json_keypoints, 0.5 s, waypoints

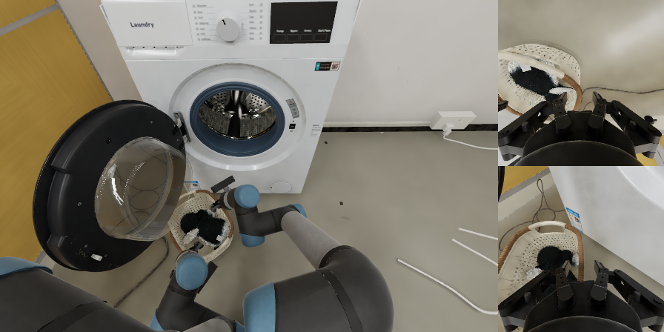R 804 167 163, 38 45 -81, 63 -76 -13, 53. L 577 276 167, 35 34 -87, -80 60 -8, 55. Camera 358 27 981, 61 1 -79, -2 -100 -3
{"right": {"points": [758.8, 113.3, 260.5, 780.8, 194.9, 167.9, 826.9, 139.0, 158.4]}, "left": {"points": [535.0, 235.1, 271.6, 546.7, 298.6, 163.8, 606.4, 253.9, 169.9]}}

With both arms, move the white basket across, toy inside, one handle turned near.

{"right": {"points": [769.1, 124.9, 238.9, 798.3, 197.0, 144.4, 828.7, 160.2, 138.0]}, "left": {"points": [545.3, 245.0, 247.4, 567.8, 300.3, 140.5, 606.4, 271.6, 144.7]}}
